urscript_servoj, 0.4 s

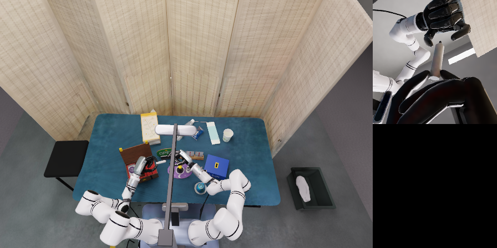R joints 56 -96 8 -77 -80 64 61, 392 49 249, -33 87 38, 94 30 14, 37, tips -24 100 117, -42 128 139, -43 79 93, -54 79 74, -68 84 61. L joints -30 -92 -3 -89 89 90 -21, 368 119 259, -1 -99 12, 87 5 50, 13, tips 28 98 113, 53 113 132, 49 78 87, 63 78 74, 72 83 55. Camera -123 -33 1402, 56 -2 -83, 0 -100 2
servoj([0.9860, -1.6800, 0.1381, -1.3481, -1.3905, 1.1239, 1.0596]) # right
rq_move(162) # right
set_thumb([-0.024, 0.100, 0.117]) # right
set_index([-0.042, 0.128, 0.139]) # right
set_middle([-0.043, 0.079, 0.093]) # right
set_ring([-0.054, 0.079, 0.074]) # right
set_little([-0.068, 0.084, 0.061]) # right
servoj([-0.5262, -1.6009, -0.0496, -1.5550, 1.5559, 1.5622, -0.3671]) # left
rq_move(221) # left
set_thumb([0.028, 0.098, 0.113]) # left
set_index([0.053, 0.113, 0.132]) # left
set_middle([0.049, 0.078, 0.087]) # left
set_ring([0.063, 0.078, 0.074]) # left
set_little([0.072, 0.083, 0.055]) # left

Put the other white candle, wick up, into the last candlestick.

rq_move(171) # right
set_thumb([-0.024, 0.099, 0.117]) # right
set_index([-0.042, 0.129, 0.139]) # right
servoj([-0.5399, -1.6310, -0.0609, -1.5154, 1.5671, 1.5714, -0.4259]) # left
rq_move(255) # left
